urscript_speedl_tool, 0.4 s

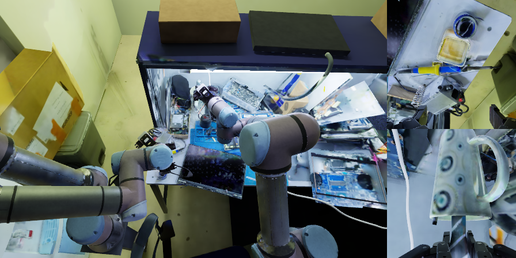R 44 809 774, -39 30 87, -91 0 -41, 27. L -148 870 448, -19 82 54, -94 0 -33, 87. Camera 992, 2 84 54, 100 -2 0

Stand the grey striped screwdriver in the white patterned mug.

speedl(in_tool([0.009, 0.000, 0.007, -0.01, 0.03, 0.00]), a=5) # right
rq_move(144) # right
speedl(in_tool([0.000, 0.000, 0.000, 0.00, 0.00, 0.00]), a=5) # left
rq_move(1) # left
